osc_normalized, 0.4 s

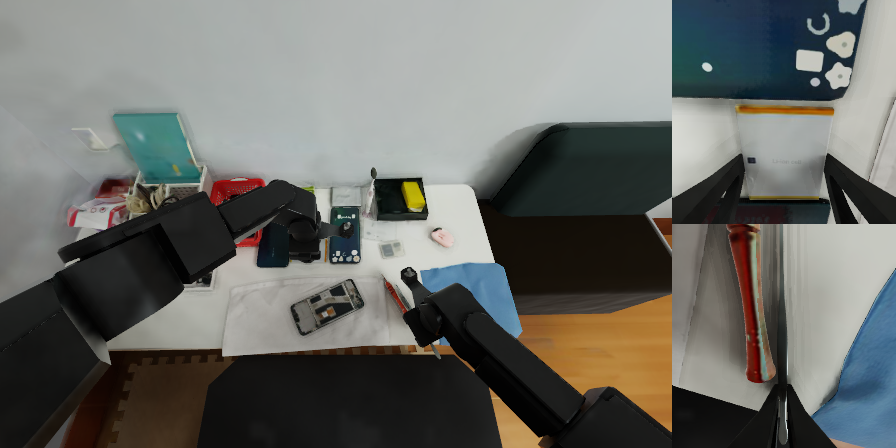R 346 -158 12, 0 0 -100, 43 -90 0, 6. L 532 94 12, 0 0 -100, -100 -1 0, 61. Base. Camera 217 25 669, 50 0 -86, 0 -100 0

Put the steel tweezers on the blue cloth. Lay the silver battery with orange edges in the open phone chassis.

[-0.008, -0.001, 0.050, -0.014, 0.026, 0.001, 1.00, 0.001, 0.008, 0.003, 0.019, -0.004, 0.009, -0.06, 0.000, 0.000, 0.000]
